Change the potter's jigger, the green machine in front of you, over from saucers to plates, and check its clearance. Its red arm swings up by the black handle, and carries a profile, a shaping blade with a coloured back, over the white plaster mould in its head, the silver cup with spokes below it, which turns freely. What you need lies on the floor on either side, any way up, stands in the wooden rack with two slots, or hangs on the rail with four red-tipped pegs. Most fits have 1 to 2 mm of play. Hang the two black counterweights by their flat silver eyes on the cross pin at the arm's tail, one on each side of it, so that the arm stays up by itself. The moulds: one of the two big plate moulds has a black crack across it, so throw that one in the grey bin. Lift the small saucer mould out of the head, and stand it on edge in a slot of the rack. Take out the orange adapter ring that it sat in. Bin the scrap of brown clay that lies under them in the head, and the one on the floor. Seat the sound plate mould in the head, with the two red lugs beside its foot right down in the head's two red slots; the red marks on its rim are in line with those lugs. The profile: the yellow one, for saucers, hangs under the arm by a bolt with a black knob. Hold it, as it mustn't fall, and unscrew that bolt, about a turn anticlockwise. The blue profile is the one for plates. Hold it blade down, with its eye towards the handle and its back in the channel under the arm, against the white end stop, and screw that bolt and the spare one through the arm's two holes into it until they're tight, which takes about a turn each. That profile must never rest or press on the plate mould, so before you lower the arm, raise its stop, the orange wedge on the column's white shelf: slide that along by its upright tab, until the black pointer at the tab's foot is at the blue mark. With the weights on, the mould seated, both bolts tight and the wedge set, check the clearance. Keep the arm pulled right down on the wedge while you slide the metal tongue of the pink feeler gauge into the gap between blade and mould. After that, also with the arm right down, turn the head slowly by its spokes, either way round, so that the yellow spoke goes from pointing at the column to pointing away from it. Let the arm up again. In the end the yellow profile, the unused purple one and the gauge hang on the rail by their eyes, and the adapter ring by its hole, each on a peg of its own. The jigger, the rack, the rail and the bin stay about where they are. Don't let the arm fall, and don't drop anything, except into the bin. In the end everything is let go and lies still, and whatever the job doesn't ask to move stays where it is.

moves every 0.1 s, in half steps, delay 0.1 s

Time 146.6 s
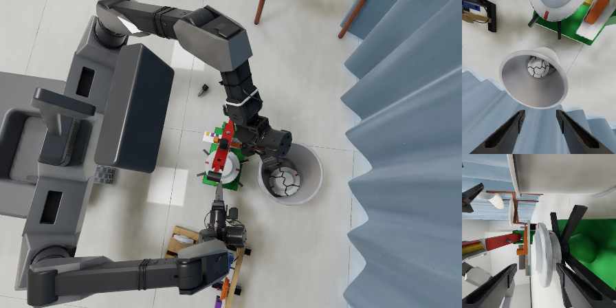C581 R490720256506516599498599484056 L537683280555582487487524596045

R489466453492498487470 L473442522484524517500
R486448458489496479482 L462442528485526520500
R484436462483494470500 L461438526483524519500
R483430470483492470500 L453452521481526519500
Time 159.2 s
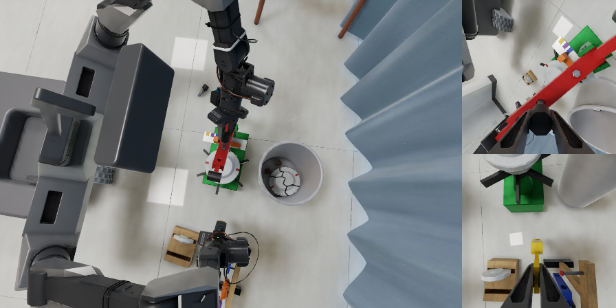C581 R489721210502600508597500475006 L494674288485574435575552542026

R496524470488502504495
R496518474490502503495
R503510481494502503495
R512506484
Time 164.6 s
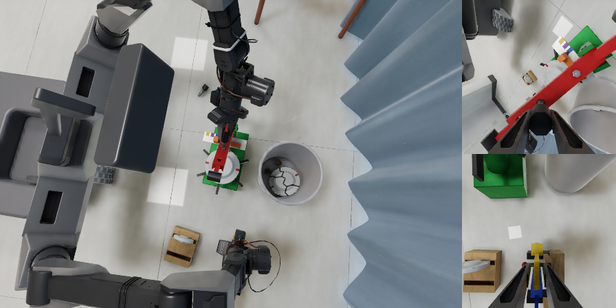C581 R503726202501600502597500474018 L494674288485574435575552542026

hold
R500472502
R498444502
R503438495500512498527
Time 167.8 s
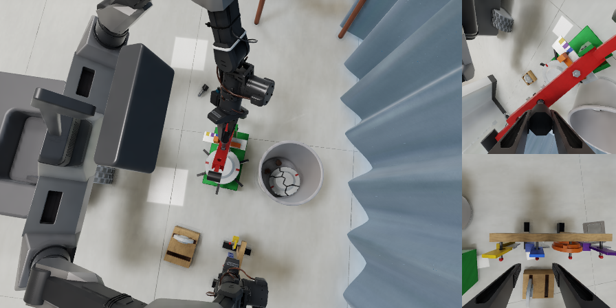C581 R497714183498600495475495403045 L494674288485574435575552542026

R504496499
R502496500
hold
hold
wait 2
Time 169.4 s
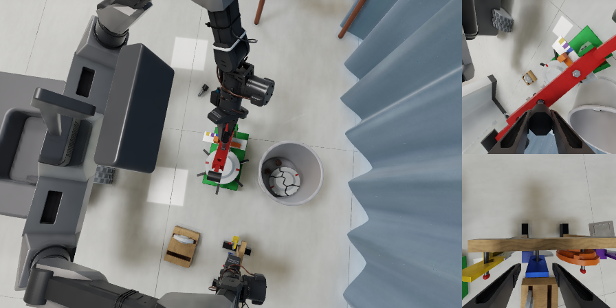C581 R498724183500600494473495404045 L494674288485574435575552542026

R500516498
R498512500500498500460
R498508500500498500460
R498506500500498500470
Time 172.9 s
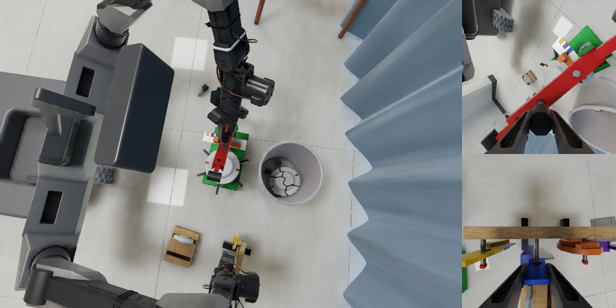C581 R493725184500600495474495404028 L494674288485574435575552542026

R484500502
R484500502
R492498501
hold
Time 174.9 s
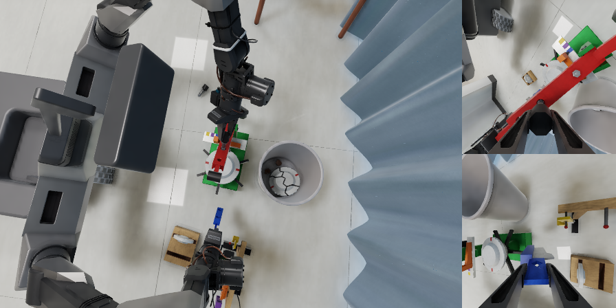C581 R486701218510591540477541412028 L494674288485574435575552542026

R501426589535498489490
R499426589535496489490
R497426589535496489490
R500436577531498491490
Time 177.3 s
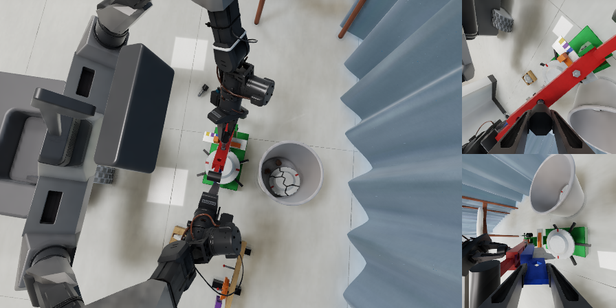C581 R488674252518567572484574435028 L494674288485574435575552542026

R502498516
R502504512
R501506508
R501504506
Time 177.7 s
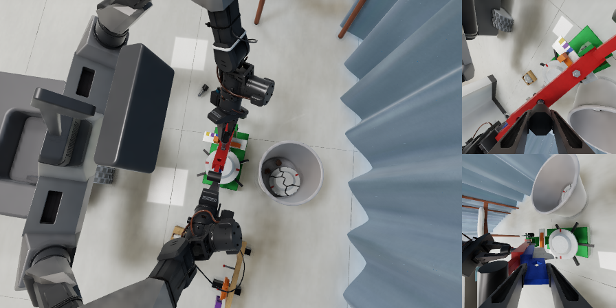C581 R488673254518567572484574435028 L494674288485574435575552542026

R501502504
R501502504
R501502504
R501502504
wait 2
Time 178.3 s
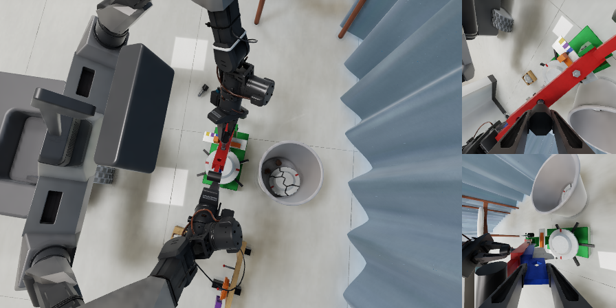C581 R488673255518567572485574435028 L494674288485574435575552542026

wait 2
L497506494
L496512488
L497512490
L496512488
L496512488
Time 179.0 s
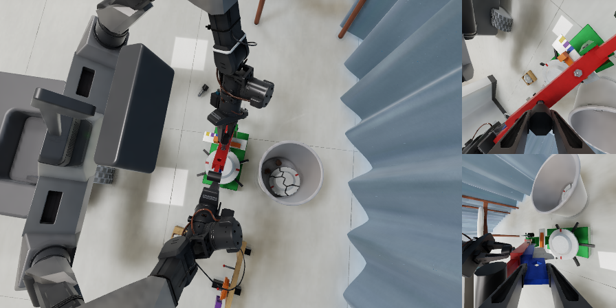C581 R488673255518567572485574435028 L494675287486574434575552542026

L497512490
L499508492494534471490
L499506496487568441490
L497504496486576433490
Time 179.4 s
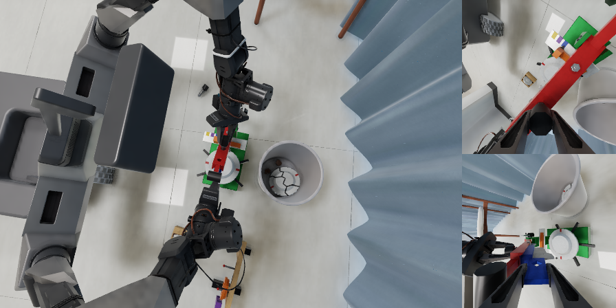C581 R488673255518567572485574435028 L493677286485574434588540525026

L498504498486576433490
L497504496486578431490
L497504496486578431490
L497504496486578431490
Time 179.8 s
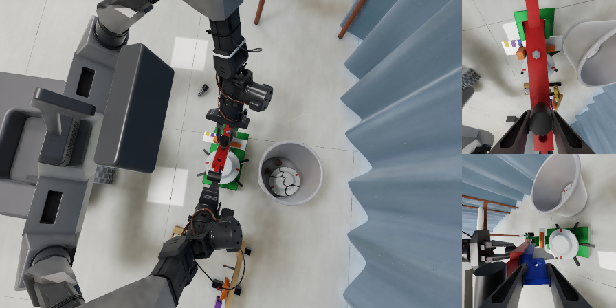C581 R488673255518567572485574435028 L493677285486574435593488466026

L498504498486576433490
L497504496486576433490
L497504496486578431490
L497504496486578431490
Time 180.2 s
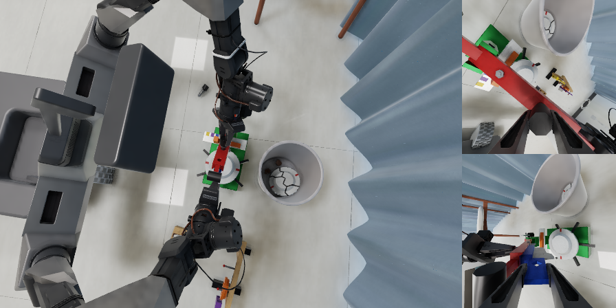C581 R488673255518567572485574435028 L494677285486574434541444428026

L497504496486576433490
L497504496486578433490
L497504496486578431490
L495506497488578433490
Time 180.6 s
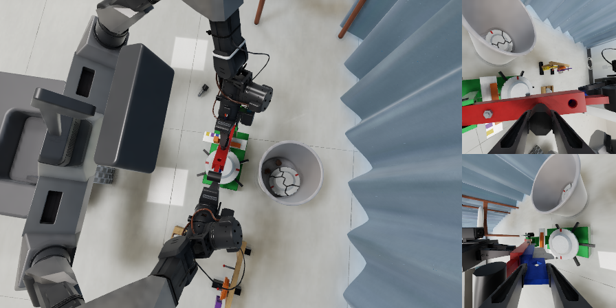C581 R488673255518567572485574435028 L494677285486574434464434434026

L495506497488578433490
L495506497486578433490
L495506497486578433490
L496506499486576433490
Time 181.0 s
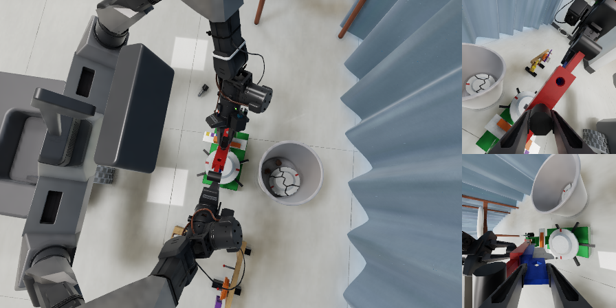C581 R488673255518567572485574435028 L493678285486574434408465480026

L496506499486578433490
L498506498488578433490
L498506498488576433490
L497506496486576431490
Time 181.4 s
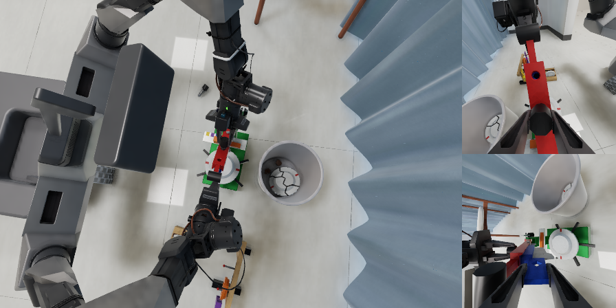C581 R488673255518567572485574435028 L493678285486574434409517539026

L496506499486578431490
L497506496486578431490
L497506496488576433490
L499506496488578433490
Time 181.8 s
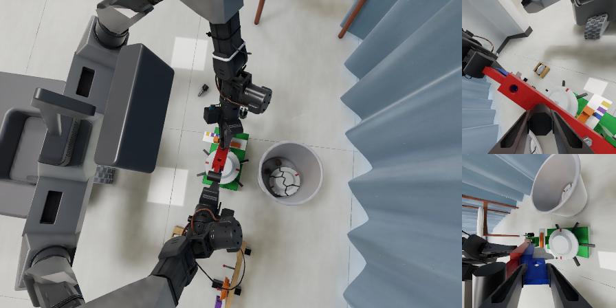C581 R488673255518567572485574435028 L493678284486574434465559573026

L497504496486578431490
L498504498492542463490
L500504498499508492490
hold
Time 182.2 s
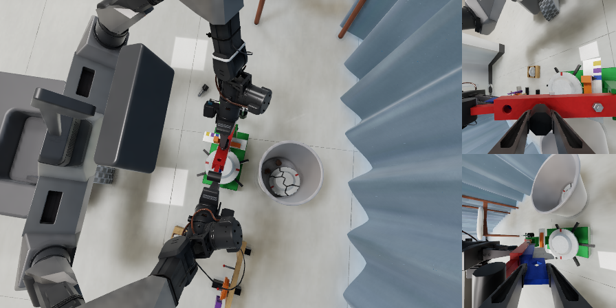C581 R488673255518567572484574435028 L493678284486574435519567572026

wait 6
L502500498500502498514
L504500497500502498513
L502500500506468529511
L502498502513434559500
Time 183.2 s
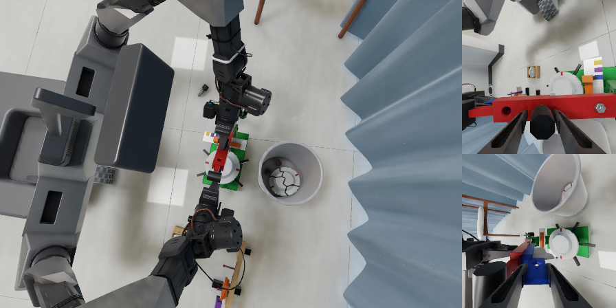C581 R488673255518567572484574435028 L493679284486574435514567573038

L502496502514424567500
L500498502514422567500
L501498504514424567500
L501496504514424569500
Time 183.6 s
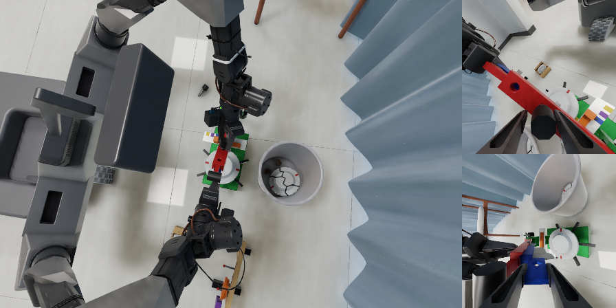C581 R488673255518567572484574435028 L493679283487574434435544563038

L501496504514424569500
L501498504514424567500
L501498504514424569500
L501496504512424569500
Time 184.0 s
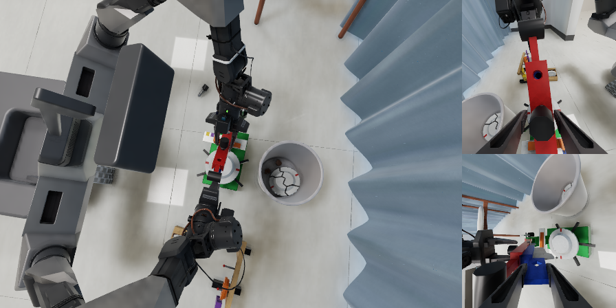C581 R488673255518567572484574435028 L493679283486574435402501522038

L501496504512424567500
L501498504514424569500
L501496504514424569500
L501496504514424569500
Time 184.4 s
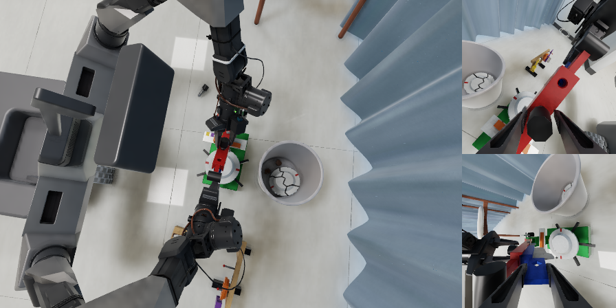C581 R488673255518567572484574435028 L493679283486574434419453464038

L501496504514422569500
L503496504514424567500
L503496504514424567500
L503496504514424567500
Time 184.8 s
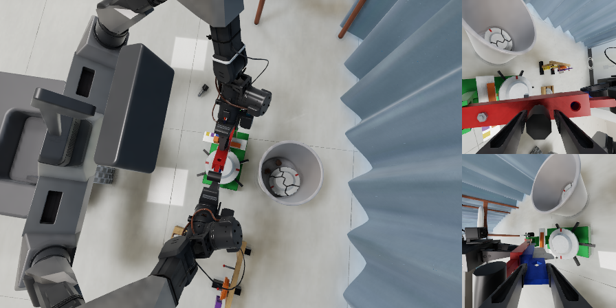C581 R488673255518567572484574435028 L493679283486574435493433426038

L501496504514424567500
L501496504512422569500
L503496504508456537462
L503496506501490508462
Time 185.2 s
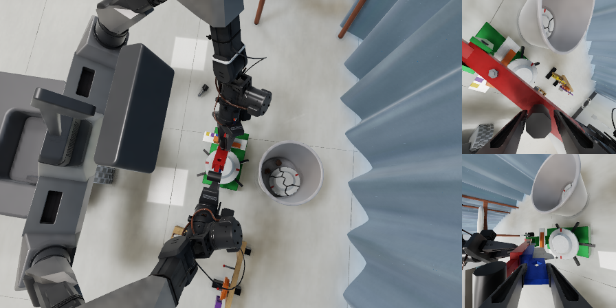C581 R488673255518567572484574435028 L493679283486574434551449431032

L503496504494532473475
L503498504489566441475
L503496504486576433475
L501496504486576433490
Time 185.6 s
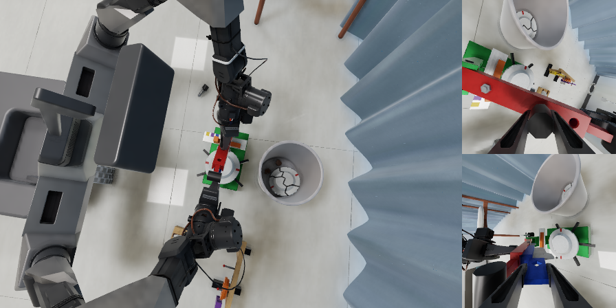C581 R488673255518567572484574435028 L493679283486574435512436424026

L502496502486576431490
L503496504486576431490
L503496504486576433490
L503496504486576433490
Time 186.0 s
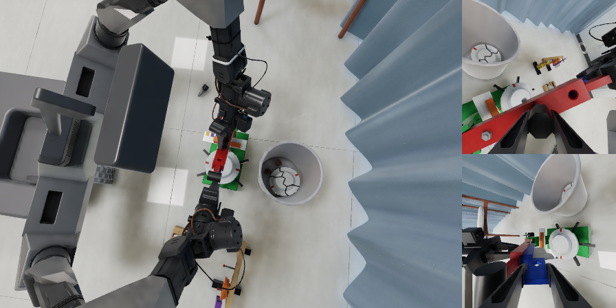C581 R488673255518567572484574435028 L493680283486574435437442448026

L503496504486576431490
L505494503486576431490
L503496504486576433490
L503496504486576433490
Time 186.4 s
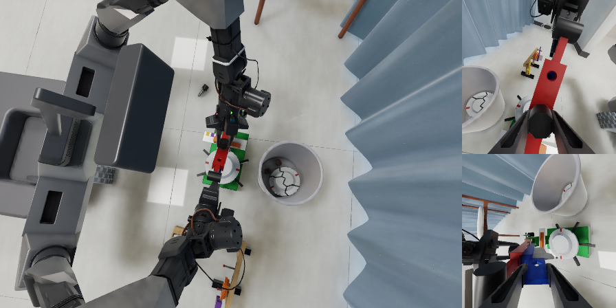C581 R488673255518567572484574435028 L493680283486574435401492512026

L503494504486576433490
L502494502486576431490
L503494504486576431490
L503494504486576431490
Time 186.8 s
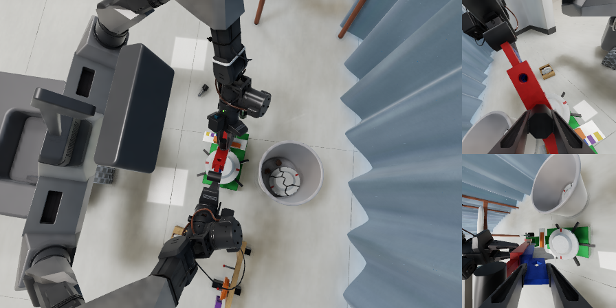C581 R488673255518567572485574435028 L493680283486574435427537557026

L503492504492542463490
L503492504499510492490
L503492504
L501492504
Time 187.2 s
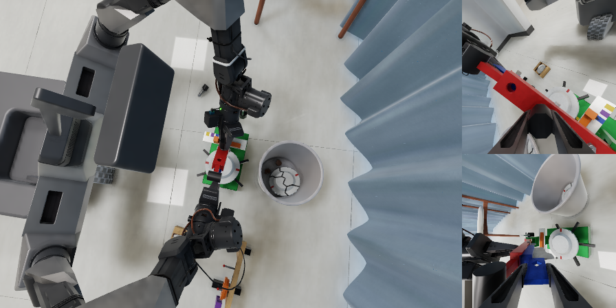C581 R488673255518567572485574435028 L493680283486574435453553571026

L501492504
L501492504
L501494504
L501494504
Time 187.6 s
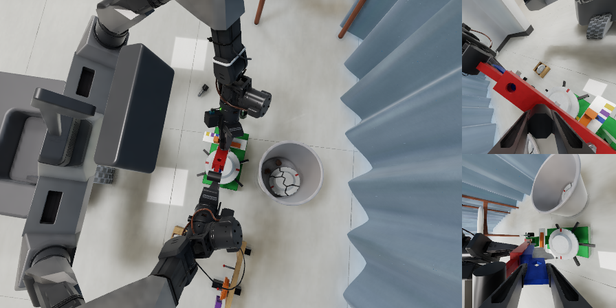C581 R488673255518567572485574435028 L493680283486574435454553571026

L501494504
L501494504
L501494504
L501494504
L501494504
L501494504494532471490
L500494502487564441490
L502494502492540463490
L502494502499508492473
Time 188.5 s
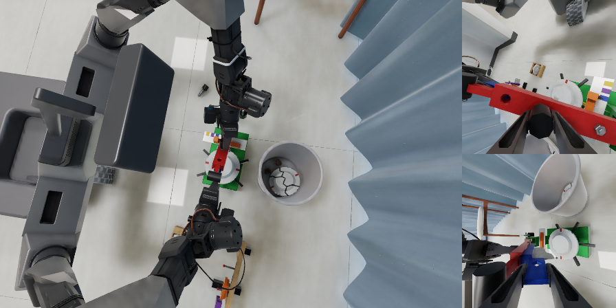C581 R488673255518567572485574435028 L493680283486574435487564576028

L502494502500500498473
L500494502500500498473
L502494502
L502494502
L502494502
L502494502
L502494502
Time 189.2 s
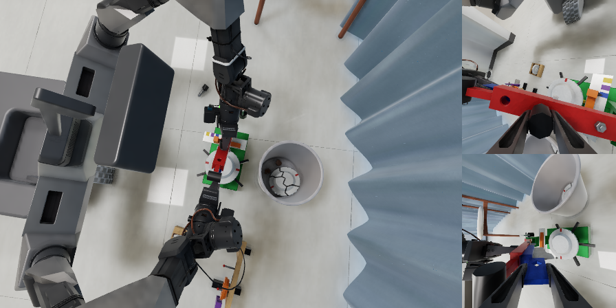C581 R488673255518567572485574435028 L493680283486574435490565576028

L502494502
L502494502
L502494502
L502494502
L502494502498500500516
L502494502498502500516
L505476521500500500513
L504468540
L503466558505492507500
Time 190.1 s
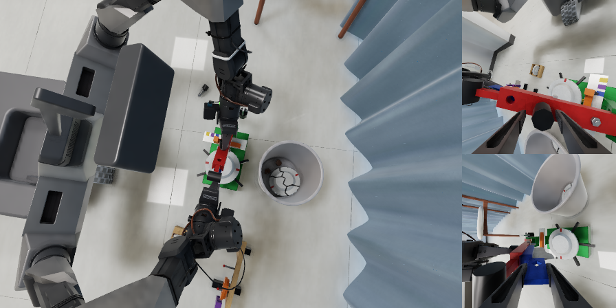C581 R488673255518567572485574435028 L493675287486574435492565576043

L496474567510486513500
L492484568514484514500
L488494569513484516500
L486504571513486516500
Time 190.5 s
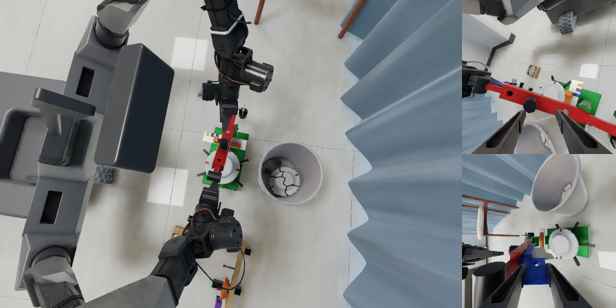C581 R488673255518567572485574435028 L492670300485578439481558579043

L483510575515486518500
L489508548510490513500
L488520544508490513500
L484534553509490517500
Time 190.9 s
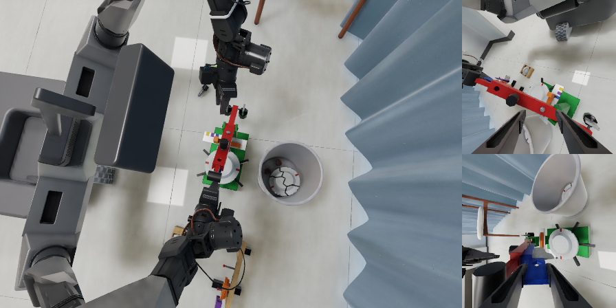C581 R488673255518567572485574435028 L490671311483581443471551581043

L478546568513488518500
L485536547508490515500
L486542543506490515500
L487554546508490515500
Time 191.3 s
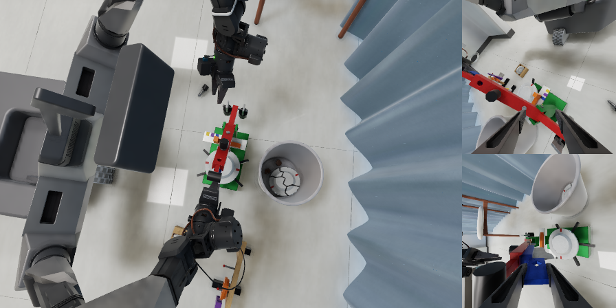C581 R488673255518567572485574435028 L487676321479582447463544582043

L482564557511488517500
L485548537506492513500
L487550534506492511500
L488560538506490511500
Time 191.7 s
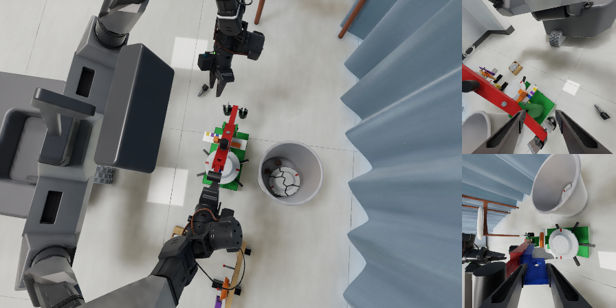C581 R488673255518567572485574435028 L485684329476583450455537582043

L483570549508488515500
L485552535504492514500
L485554533504492512500
L486562539506490511500
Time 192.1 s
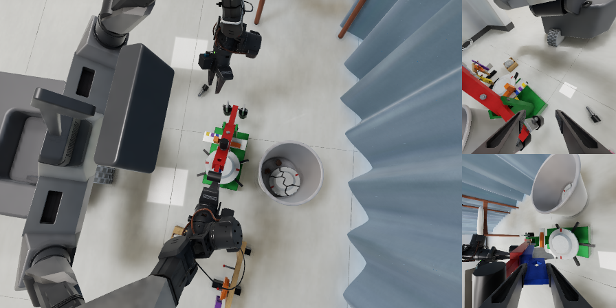C581 R488673255518567572485574435028 L483693336474584451449531580043

L481572545506488513500
L482554531504492512500
L484556531504492512500
L488564538505492509500
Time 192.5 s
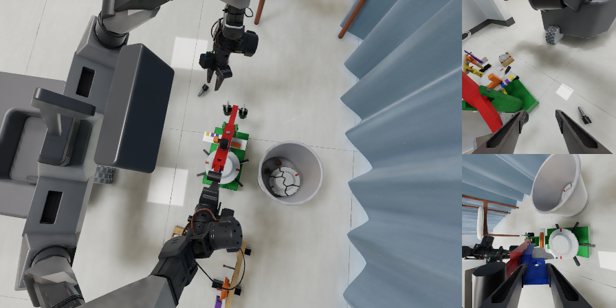C581 R488673255518567572485574435028 L481703343472584453443525578043

L487574546508490511500
L486554530503492510500
L486556530503492508500
L485564537505492507500
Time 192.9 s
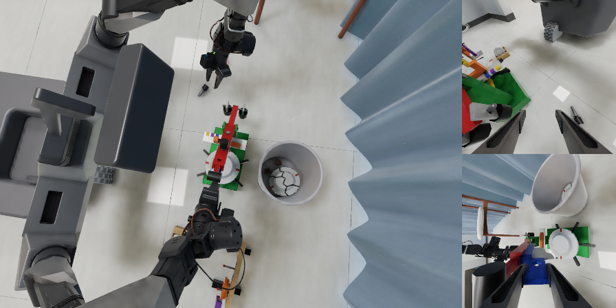C581 R488673255518567572485574435028 L480713349471584454439520576043

L480574543507492509500
L480558531505494509500
L480558531505492509500
L481566537505490509500
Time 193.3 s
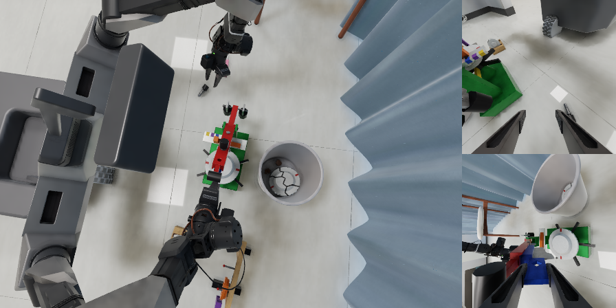C581 R488673255518567572485574435028 L479722355470585456435516574043

L479576546507488509500
L479556534505492509500
L477556532505492509500
L479564536505490509500
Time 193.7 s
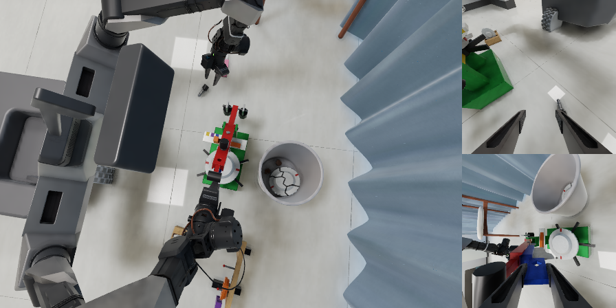C581 R488673255518567572485574435028 L477733362470585458431511572043

L474574542508488511500
L475556532505492509500
L476552528503492508500
L480552529505492507500
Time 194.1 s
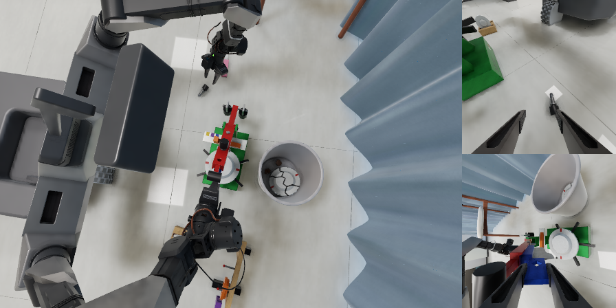C581 R488673255518567572485574435028 L475743368469586459428507569043

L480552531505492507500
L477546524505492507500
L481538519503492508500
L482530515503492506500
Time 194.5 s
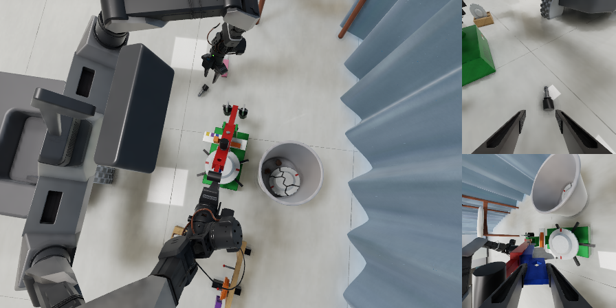C581 R488673255518567572485574435028 L474751373468586460426503567043

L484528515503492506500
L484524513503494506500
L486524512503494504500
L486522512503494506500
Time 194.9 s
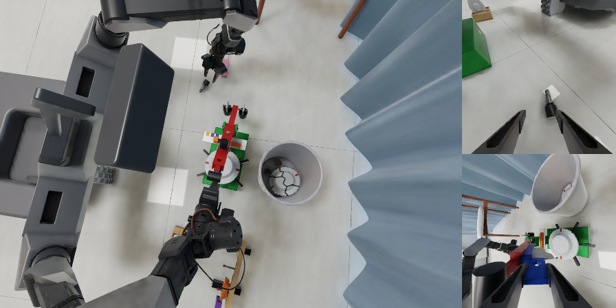C581 R488673255518567572485574435028 L474753375468586461425502566043

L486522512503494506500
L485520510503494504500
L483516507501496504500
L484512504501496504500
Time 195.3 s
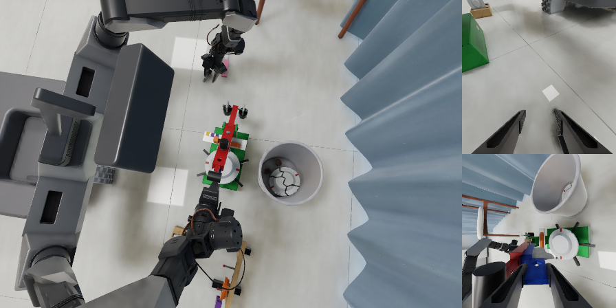C581 R488673255518567572485574435028 L473755376468586461424501565043

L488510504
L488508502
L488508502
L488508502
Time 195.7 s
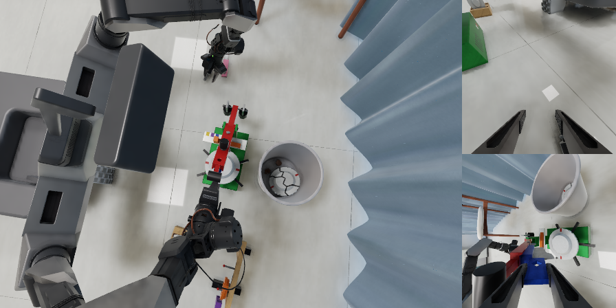C581 R488673255518567572485574435028 L473756376468586461424501565043

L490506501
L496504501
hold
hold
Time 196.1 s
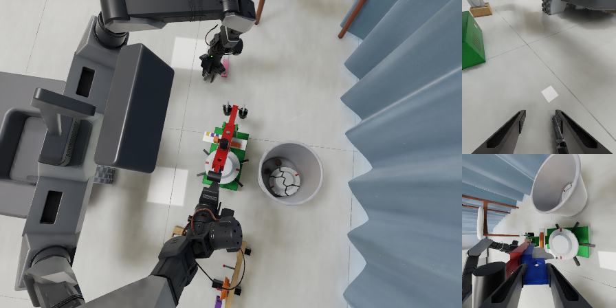C581 R488673255518567572485574435028 L472757376467586461423499564043

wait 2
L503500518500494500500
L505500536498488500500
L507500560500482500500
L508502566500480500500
